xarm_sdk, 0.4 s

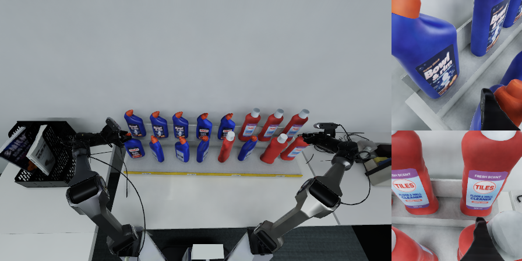R 430 -588 271, 79 2 -61, 2 -100 0, 39. L 451 359 231, 60 -53 -60, -71 -69 -10, 31. Camera -71 30 947, 62 -4 -79, -2 -100 3
right.set_servo_cartesian([429.6, -588.2, 271.5, -179.8, -52.4, 1.1])
right.set_gripper_position(331)
left.set_servo_cartesian([451.5, 358.8, 231.0, -170.2, -52.7, -53.8])
left.set_gripper_position(260)

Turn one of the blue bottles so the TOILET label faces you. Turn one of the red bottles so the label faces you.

right.set_servo_cartesian([432.5, -590.0, 240.1, -173.0, -52.1, -4.0])
right.set_gripper_position(626)
left.set_servo_cartesian([456.0, 357.9, 212.9, -175.8, -55.6, -48.4])
left.set_gripper_position(558)
